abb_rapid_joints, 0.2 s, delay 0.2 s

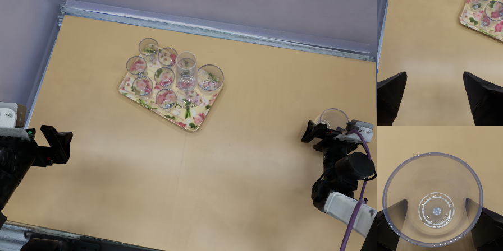R joints -14 117 42 62 -9 -2, 479 -399 38, 97 -8 -25, -8 -100 0, 83. L joints 3 51 47 -26 -1 0, 299 327 208, 85 8 -52, 9 -100 0, 82. Camera 234 -11 757, 24 4 -97, 16 -99 0
T_ROB_R: MoveAbsJ [-14.4,116.9,42.0,61.6,-9.4,-2.1], vmax, fine, tool0;
T_ROB_R: g_MoveTo 83.0;
T_ROB_L: MoveAbsJ [2.8,51.3,46.8,-25.5,-1.4,-0.1], vmax, fine, tool0;
T_ROB_L: g_MoveTo 82.3;

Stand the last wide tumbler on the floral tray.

T_ROB_R: MoveAbsJ [-14.5,116.2,42.1,60.7,-9.5,-1.7], vmax, fine, tool0;
T_ROB_R: g_MoveTo 50.7;
T_ROB_L: g_MoveTo 83.2;
